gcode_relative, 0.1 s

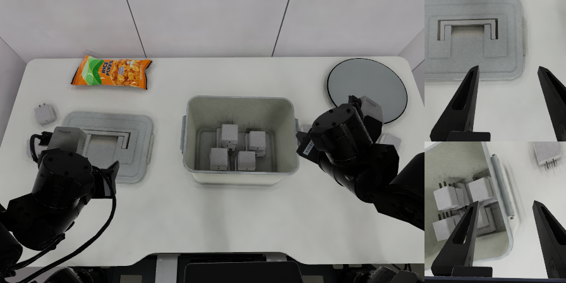R 280 -170 189, 64 6 -77, -31 -89 -33, 54. L 238 247 173, 70 -4 -71, -6 -100 -1, 61. Camera 77 27 673, 38 0 -92, 0 -100 0

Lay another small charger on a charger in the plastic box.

T1 G91 G1 X-3.5 Y-24.7 Z-9.0 A1.0 B2.6 C-5.2 S61.4
T2 G91 G1 X0.0 Y0.0 Z0.0 A0.0 B0.0 C0.0 S61.1
